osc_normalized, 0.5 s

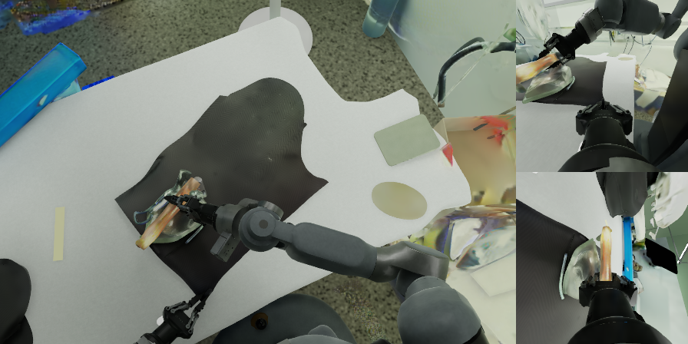R 498 66 90, 66 55 -51, 46 23 86, 32. L 257 89 10, 30 -82 -49, -94 -35 0, 9. Camera 159 -12 1159, 28 -14 -95, -45 -89 0

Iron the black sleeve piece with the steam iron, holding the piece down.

[0.116, -0.301, -0.018, -0.052, 0.009, -0.038, 0.63, 0.000, 0.000, 0.000, 0.000, 0.000, 0.000, 1.00]
